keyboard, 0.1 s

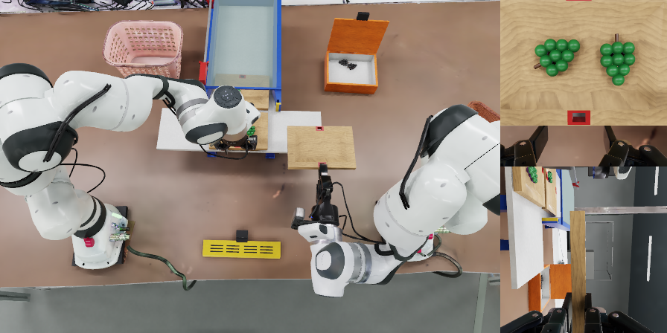R 203 1010 397, 4 1 100, 0 -100 1, 16. L -59 1124 512, 2 100 1, 100 -2 -1, 66. Camera 1267, -1 93 38, 100 1 0

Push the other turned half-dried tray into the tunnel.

R> x16 L> d1 w11 x1
